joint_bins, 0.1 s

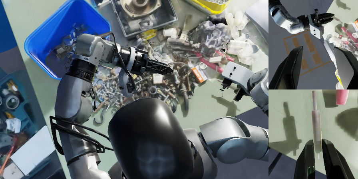R joints 30 -54 -22 -28 4 52 58, 88 -324 36, 13 9 -99, 52 -86 -1, 10. L joints -96 13 -61 49 89 -81 48, 203 -122 194, -54 -76 -35, 40 14 -91, 43. Camera 38 43 1016, 18 -9 -98, -42 -91 0

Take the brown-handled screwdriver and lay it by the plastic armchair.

127 128 129 129 128 127 128 0 128 128 128 128 128 128 128 137
